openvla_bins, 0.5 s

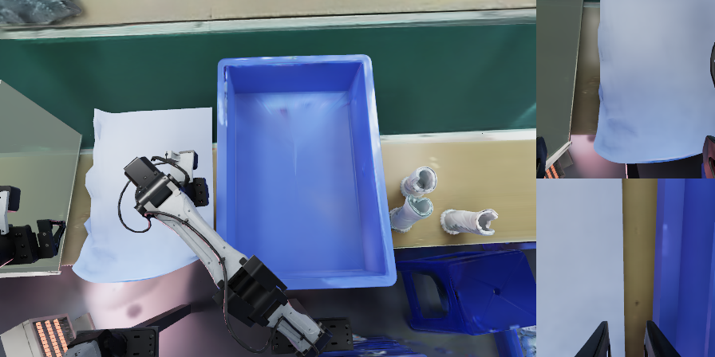R -177 29 870, 17 -8 98, 98 -11 -18, 23. L -445 94 648, -2 -23 97, 100 -7 0, 98. Camera 965, 0 -25 -97

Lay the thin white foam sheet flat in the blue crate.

132 147 143 131 141 122 78 128 128 128 128 128 128 255
